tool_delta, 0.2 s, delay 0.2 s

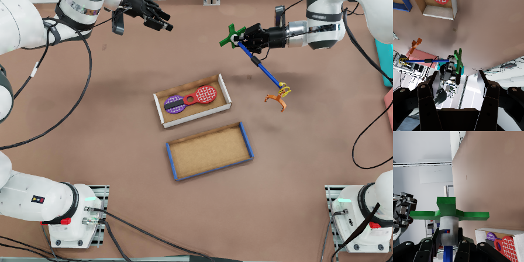R 118 833 644, -98 20 7, 19 98 -10, 29. L -127 727 648, 77 64 -1, -21 27 94, 62. Camera 1036, -4 94 33, 100 4 0

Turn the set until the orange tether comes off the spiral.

R488467495497503457472 L500500500500500500501
